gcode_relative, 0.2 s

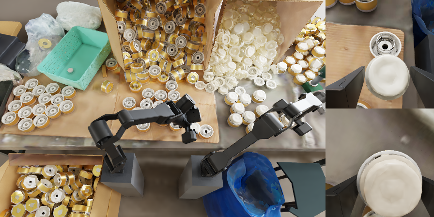R 253 -622 42, 12 -18 -98, -85 -52 -1, 67. L 181 -143 96, 8 -64 -76, -99 -12 0, 57. Camera -196 4 940, 48 1 -88, 4 -100 1

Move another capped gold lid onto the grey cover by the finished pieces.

T1 G91 G1 X0.3 Y0.7 Z-6.6 A0.0 B0.0 C0.0 S62.4
T2 G91 G1 X0.1 Y0.9 Z-1.7 A0.2 B-0.1 C0.0 S53.0
